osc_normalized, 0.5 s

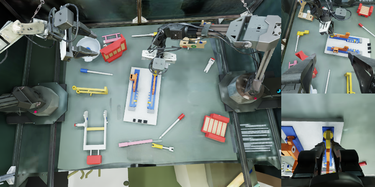R 113 -65 54, -46 12 -88, -19 -98 -3, 8. L 133 167 299, 5 -82 -57, -100 -7 1, 63. Camera -204 20 861, 26 -1 -97, -6 -100 -1

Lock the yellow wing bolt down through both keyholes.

[0.004, 0.004, 0.000, 0.004, 0.010, -0.134, 1.00, 0.000, 0.000, 0.000, 0.000, 0.000, 0.000, -1.00]
